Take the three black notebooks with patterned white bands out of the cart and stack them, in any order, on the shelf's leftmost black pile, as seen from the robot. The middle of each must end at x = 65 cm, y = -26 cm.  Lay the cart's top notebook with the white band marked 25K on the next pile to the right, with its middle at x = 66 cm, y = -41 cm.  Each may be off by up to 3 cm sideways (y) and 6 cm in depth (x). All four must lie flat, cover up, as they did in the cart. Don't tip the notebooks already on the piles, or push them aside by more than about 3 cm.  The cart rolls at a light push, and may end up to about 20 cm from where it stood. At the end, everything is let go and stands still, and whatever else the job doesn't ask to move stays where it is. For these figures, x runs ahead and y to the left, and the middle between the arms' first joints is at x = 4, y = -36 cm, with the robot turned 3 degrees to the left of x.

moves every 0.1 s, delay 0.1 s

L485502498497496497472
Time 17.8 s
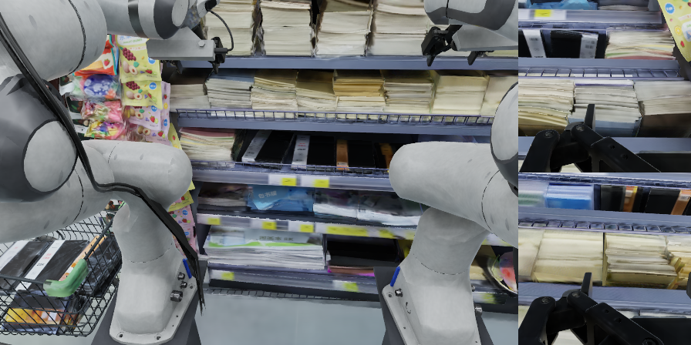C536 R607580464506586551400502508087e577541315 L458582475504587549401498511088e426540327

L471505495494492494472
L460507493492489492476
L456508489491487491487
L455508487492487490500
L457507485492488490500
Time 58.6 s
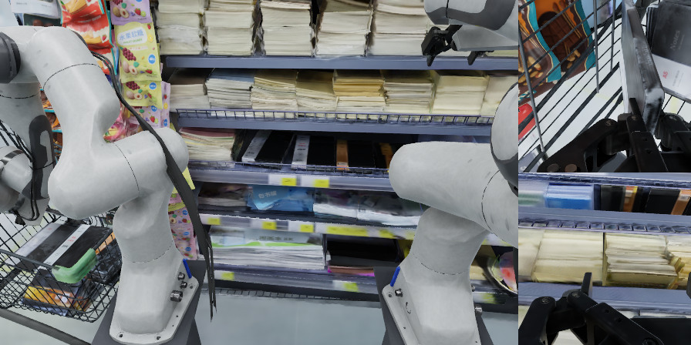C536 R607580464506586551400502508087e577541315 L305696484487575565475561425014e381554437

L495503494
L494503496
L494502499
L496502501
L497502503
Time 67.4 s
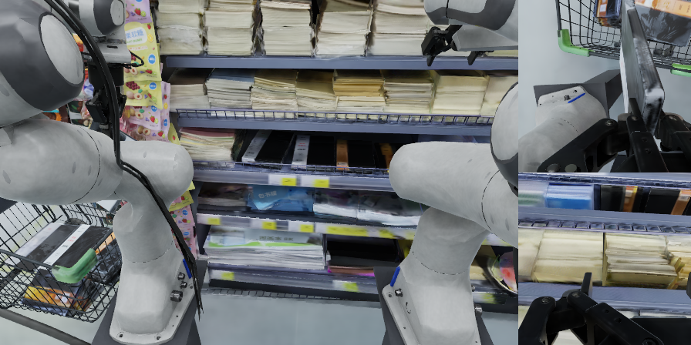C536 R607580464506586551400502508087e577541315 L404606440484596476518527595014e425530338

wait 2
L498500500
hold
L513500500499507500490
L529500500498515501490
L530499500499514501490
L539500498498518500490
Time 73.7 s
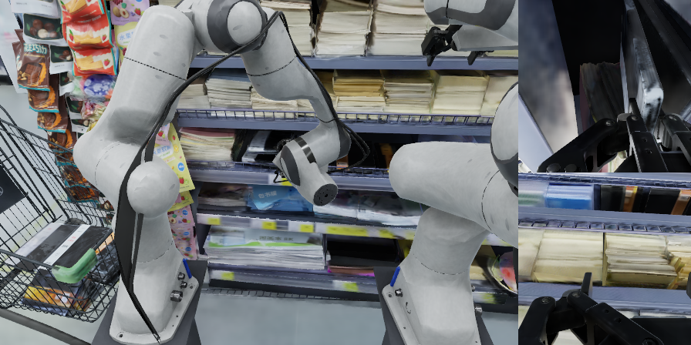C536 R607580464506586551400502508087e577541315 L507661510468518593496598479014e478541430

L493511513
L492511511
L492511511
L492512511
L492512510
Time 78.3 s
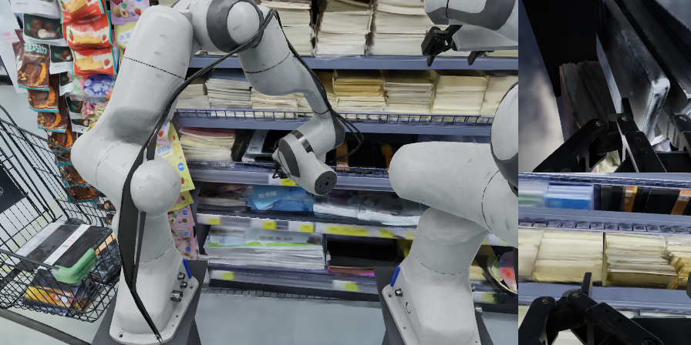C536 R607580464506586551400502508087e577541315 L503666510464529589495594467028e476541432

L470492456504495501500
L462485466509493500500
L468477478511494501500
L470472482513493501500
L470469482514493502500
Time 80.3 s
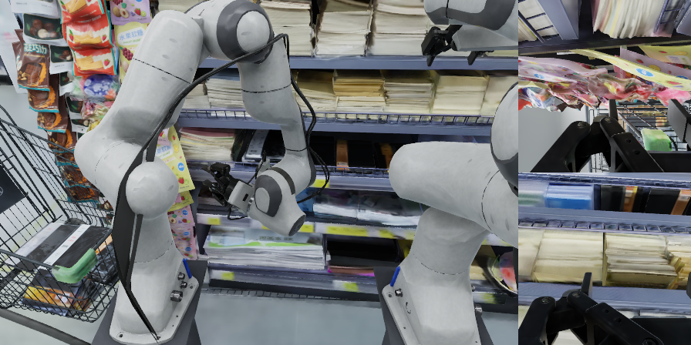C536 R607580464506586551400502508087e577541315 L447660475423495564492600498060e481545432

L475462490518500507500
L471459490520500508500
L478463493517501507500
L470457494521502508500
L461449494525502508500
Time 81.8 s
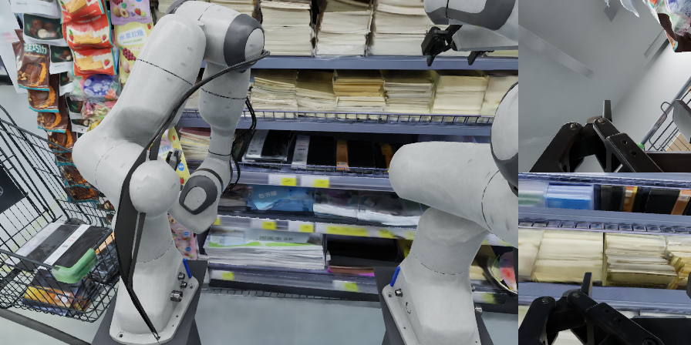C536 R607580464506586551400502508087e577541315 L386617456426438526469566568060e472548442

L468447465520500504500
L476453466518500504500
L482458467516499503500
L491465475513500503500
L493467473513499503500
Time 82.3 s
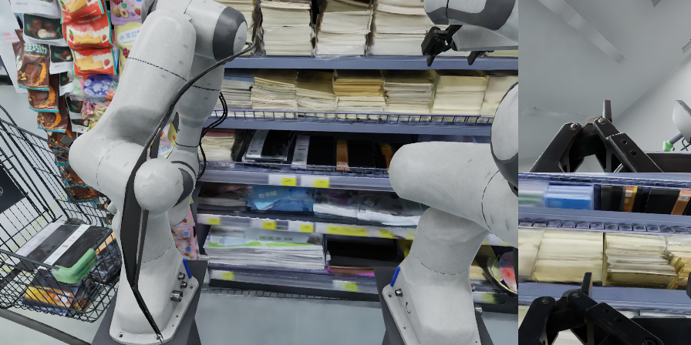C536 R607580464506586551400502508087e577541315 L372605442428431508461550578060e464544444

L494468470513498504500
L493467467514497504500
L494470471512497504500
L497473474511497504500
L500476477510498504500
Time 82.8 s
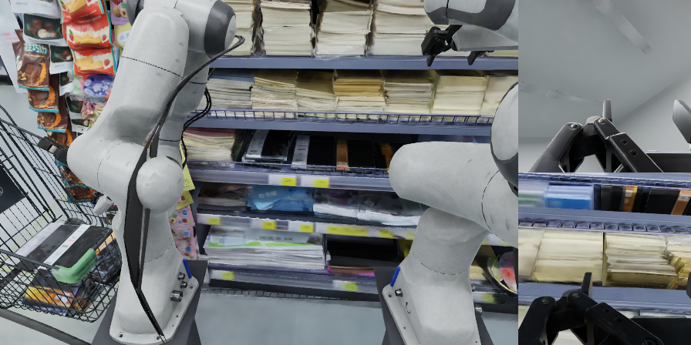C536 R607580464506586551400502508087e577541315 L367599430431428493453538580060e458541444

L502478481509498504500e479478485
L503479484508499503500e481478485
L504480487507500503500
L505481490506500503500
L506482492505501503500
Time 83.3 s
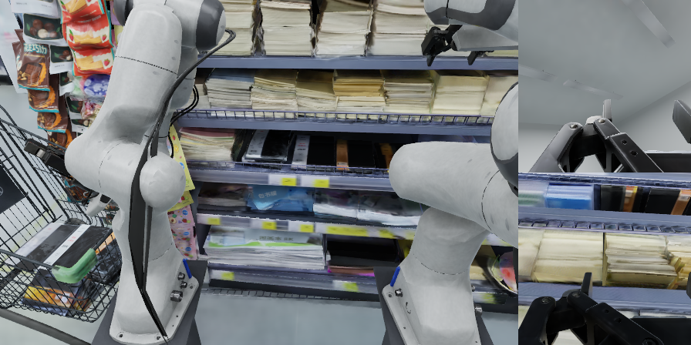C536 R607580464506586551400502508087e577541315 L365597422433427484448530580060e453539444

L506482494505501503500
L506483494505501503500
L505483494505501503500
L506484497504502502500
L507485499503502502500
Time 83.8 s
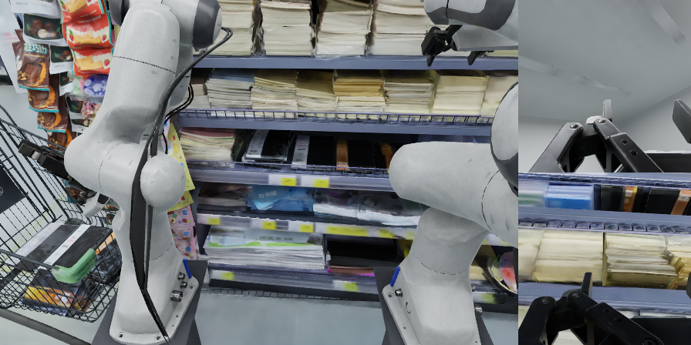C536 R607580464506586551400502508087e577541315 L364596419435427479445526579060e452538444

L508485501502503502500
L508486502502503502500
L508486503502503502500
L508486503501503502500
L506488502501503501500
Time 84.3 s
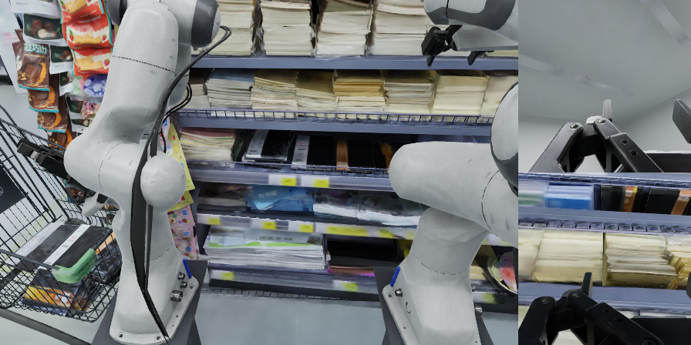C536 R607580464506586551400502508087e577541315 L365594419436426479445525580060e451536443

L504492502501503500500
L503496503
L501499504
L500500504e497497498
L499501504e497500500
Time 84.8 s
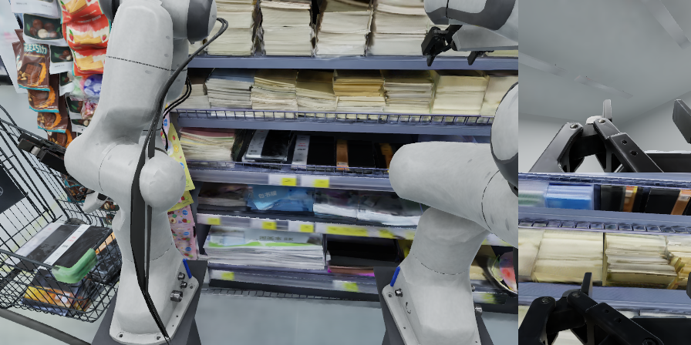C536 R607580464506586551400502508087e577541315 L366592419436426479447523581060e450533440

L499501502
L498502501
L498502500
hold
hold
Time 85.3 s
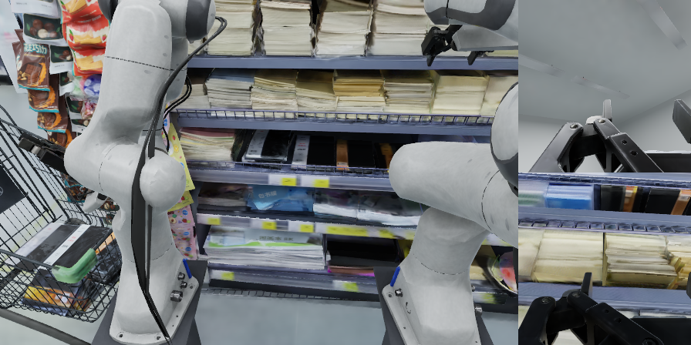C536 R607580464506586551400502508087e577541315 L366592419435427480447524582060e449533439

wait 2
L501500502
L501500502
hold
L499498492503497502500
L498496482506494503500
L496494473509492504500
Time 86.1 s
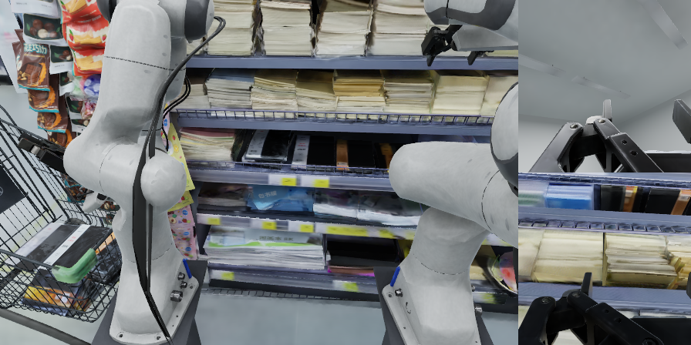C536 R607580464506586551400502508087e577541315 L366592419436426479446523581060e448533440

L496493466512490505500
L496492458516486507500
L497492451519483509500
L498494450521481511500
L499496452523480512500
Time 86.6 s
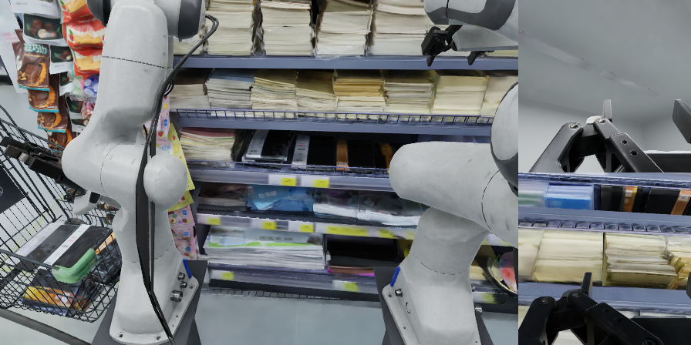C536 R607580464506586551400502508087e577541315 L364589406448425459434505575060e442533440

L500499458523481513500e470491492
L501501463523481513500
L501503468522481514500
L502503471522481516500
L502504476521481517500
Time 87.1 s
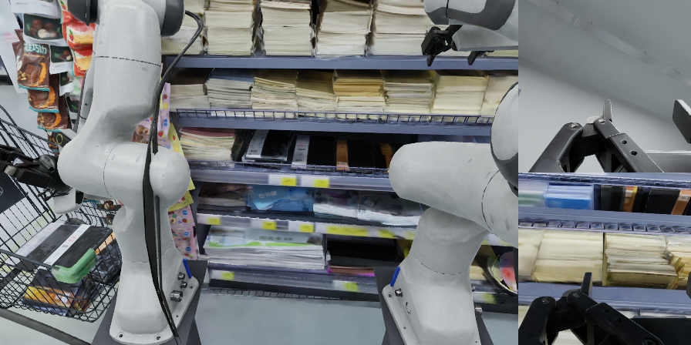C536 R607580464506586551400502508087e577541315 L363588393473430433421477556060e433532440

L501505480521481518500
L500508484520481518500
L500510488519482519500
L500513491518482519500
L499515494517482519500
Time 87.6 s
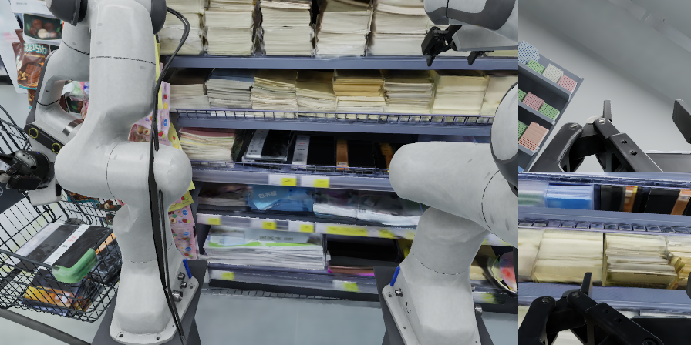C536 R607580464506586551400502508087e577541315 L364589386504445417419449529060e425531439

L498520497516482519500
L497524500516482520500
L496529503516482520500
L495530505515484518500
L494526506512488515500
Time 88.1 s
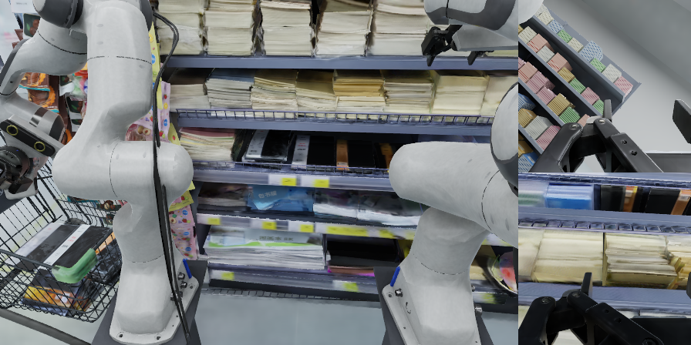C536 R607580464506586551400502508087e577541315 L364595385535465413429430500060e418534441

L494523507509491512500
L494521507507493510500
L495520507507495509500
L494518506506496508500
L495517505506496508500
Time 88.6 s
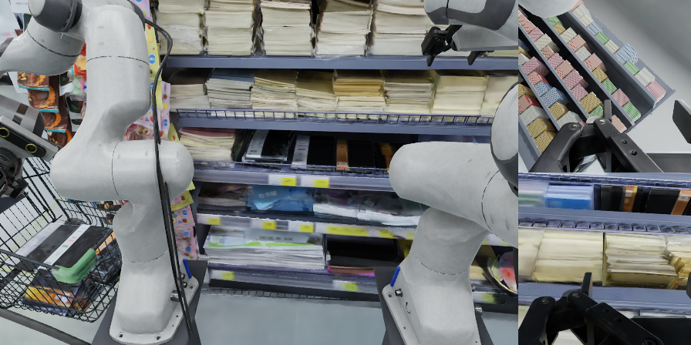C536 R607580464506586551400502508087e577541315 L363601387547475415437423488060e414537443

L495517504506496508500
L495517504506496508500
L495514503505497507500
L495511502504498505500
L495509502504500504500
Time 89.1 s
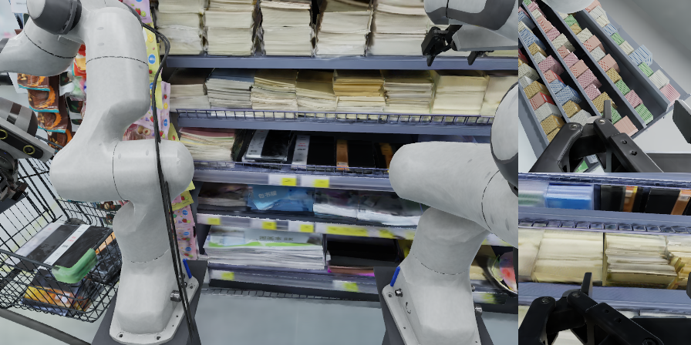C536 R607580464506586551400502508087e577541315 L363604388552480417442421482060e412539444

L496508501503500504500
L496508501503500504500
L496507501503500504500
L497505501503501503500
L498503501
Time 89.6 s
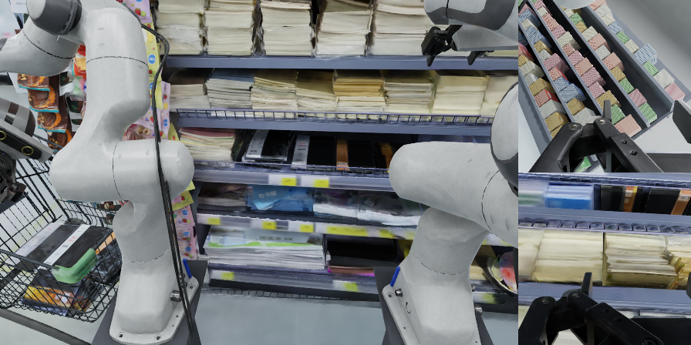C536 R607580464506586551400502508087e577541315 L362605388553484417444420480060e412539445

hold
hold
hold
hold
hold
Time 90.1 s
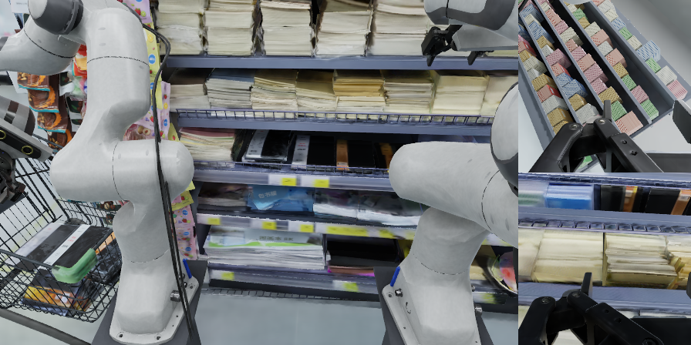C536 R607580464506586551400502508087e577541315 L362606389552485416444419480060e412539445

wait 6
L498514505504495505500
L495528512508490510500
L494525511507490510500
L488528514507489511500
L485533517508488512500
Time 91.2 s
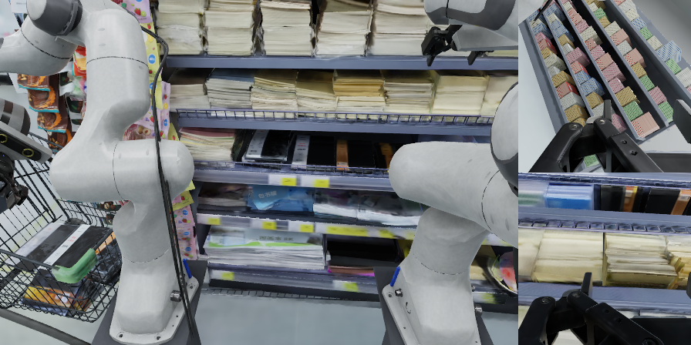C536 R607580464506586551400502508087e577541315 L362613391560496420454417469060e410541445

L485531518507489512500
L482533520507489512500
L481536522507489513500
L481536523507490512500
L480538523506490512500
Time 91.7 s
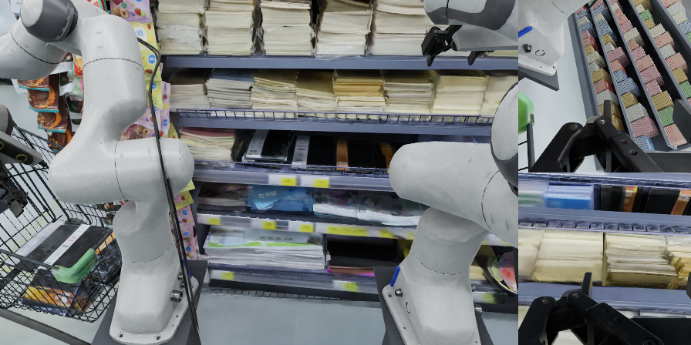C536 R607580464506586551400502508087e577541315 L358626398570516430474415454060e404545447

L479539524505490513500
L478541525505489513500
L476541525505489513500e475517499
L475542525505489513500e474517498
L475542525505489513500
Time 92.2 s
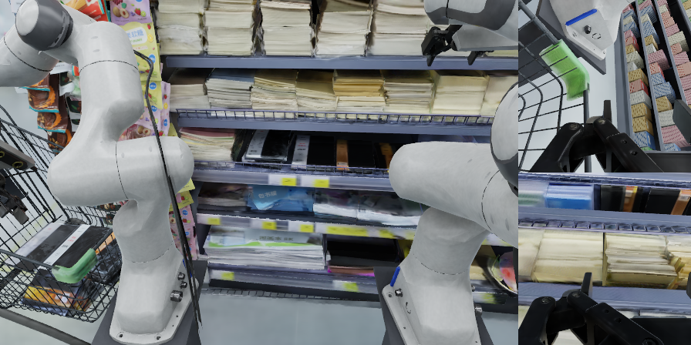C536 R607580464506586551400502508087e577541315 L352641406574535442496416445060e399550448

L481531519503492509500
L480530519503492509500
L479533521503492509500
L477539524504491511500
L480532520503492509500
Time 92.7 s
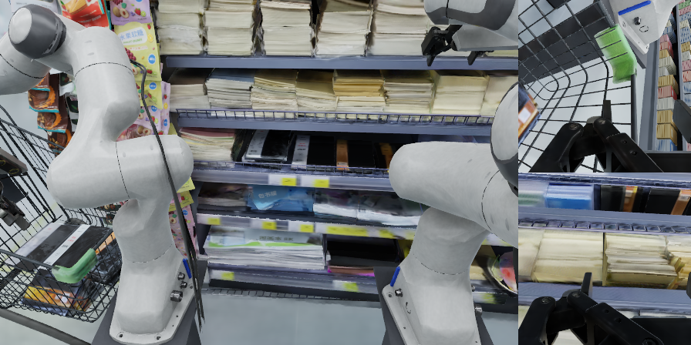C536 R607580464506586551400502508087e577541315 L346653414574549453515420441060e394554448

L479534519502492509500
L478536520503491510500
L476540522503491511500e481513495
L479533518503492509500
L479534518503492509500
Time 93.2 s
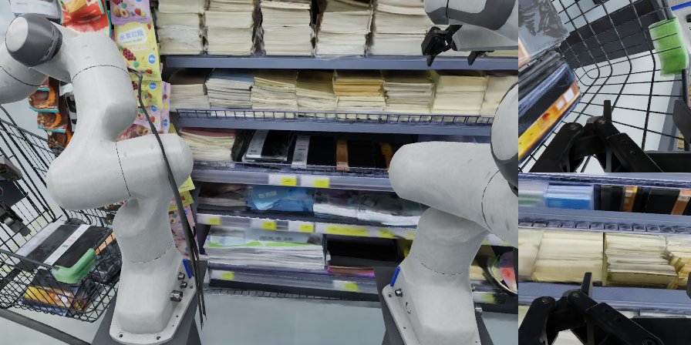C536 R607580464506586551400502508087e577541315 L339666420570560462532426441060e390559448

L477536520504491510500
L475540522504490511500
L479534518503492509500
L478535517503492509500
L476537517504492510500
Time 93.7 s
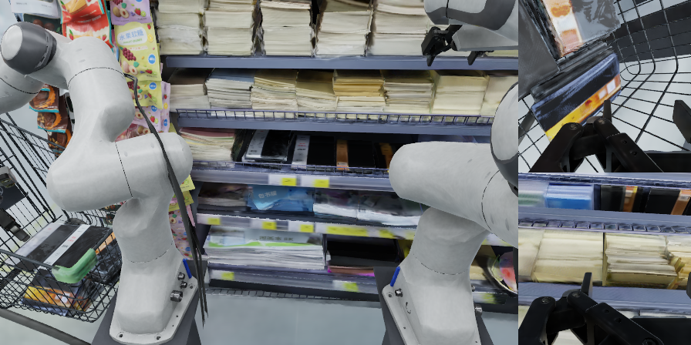C536 R607580464506586551400502508087e577541315 L332678426564571472548434442060e387562447

L473541519504491511500
L478534515503492509500
L476535514503492510500
L474537515504492511500
L471541516504491512500
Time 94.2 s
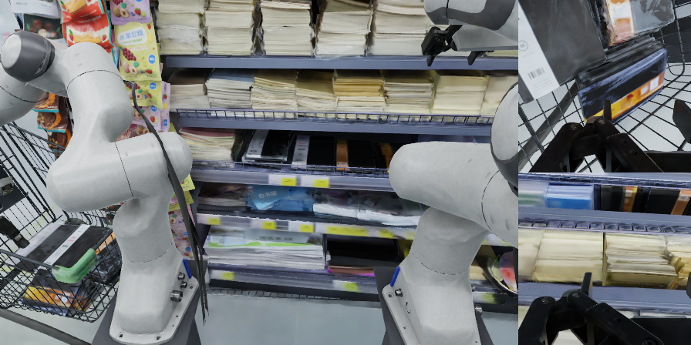C536 R607580464506586551400502508087e577541315 L323690432555581481563445445060e384567448

L476534513503492509500
L474535512503493510500e485515494
L471537512504493511500e485516493
L468540514505492512500
L474534511504493510500
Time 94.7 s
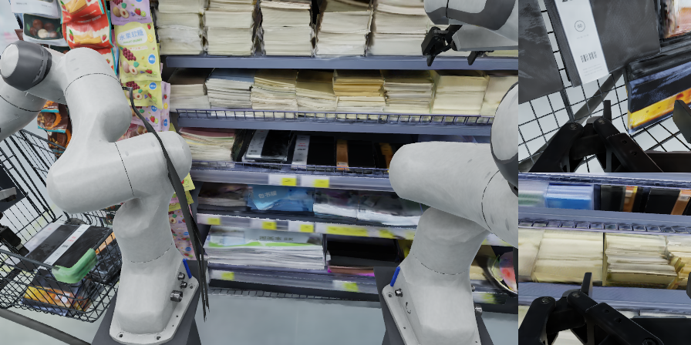C536 R607580464506586551400502508087e577541315 L314702436543590489576458450060e382572448

L472535510504493510500
L469536510504493511500
L467539511504493512500
L471535509503494510500
L474533508503495509500
